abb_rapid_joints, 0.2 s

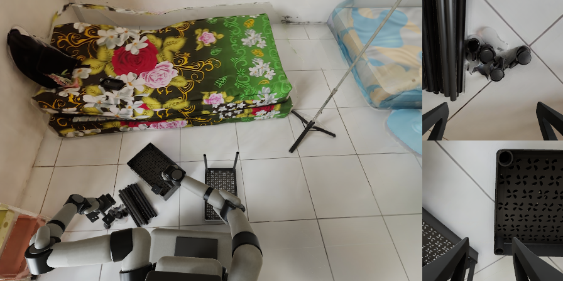R joints -39 -7 -63 -72 -53 9 -86, 428 163 196, 0 -2 -100, 58 81 -1, 43. L joints -13 100 -39 -100 -39 -35 -31, 260 485 178, 0 -1 -100, -77 64 -1, 89. Camera 43 -50 1379, 49 1 -87, 6 -100 2
T_ROB_R: MoveAbsJ [-39.1,-6.7,-63.0,-72.4,-52.7,9.5,-86.4], vmax, fine, tool0;
T_ROB_R: g_MoveTo 43.5;
T_ROB_L: MoveAbsJ [-12.7,99.7,-39.2,-99.6,-38.9,-35.3,-31.1], vmax, fine, tool0;
T_ROB_L: g_MoveTo 89.4;

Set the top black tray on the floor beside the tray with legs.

T_ROB_R: MoveAbsJ [-40.0,-8.1,-64.3,-69.5,-50.5,10.3,-83.5], vmax, fine, tool0;
T_ROB_L: MoveAbsJ [-12.6,99.8,-39.1,-99.2,-39.0,-35.5,-31.0], vmax, fine, tool0;
